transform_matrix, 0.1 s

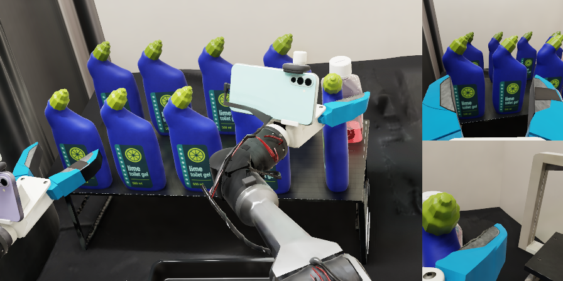R 635 -217 330, 84 -54 -8, -55 -84 1, 111. L 497 230 334, 97 -25 1, -25 -97 -1, 111. Camera -268 -199 883, 80 19 -57, 12 -98 -16
right matrix: 0.072 -0.545 0.835 0.635 -0.036 -0.838 -0.544 -0.217 0.997 0.009 -0.080 0.330; gripper: 0.111
left matrix: -0.013 -0.251 0.968 0.497 -0.002 -0.968 -0.251 0.230 1.000 -0.005 0.012 0.334; gripper: 0.111

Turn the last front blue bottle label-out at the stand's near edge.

right matrix: 0.050 -0.548 0.835 0.635 -0.035 -0.837 -0.547 -0.217 0.998 -0.002 -0.061 0.339; gripper: 0.112
left gripper: 0.110
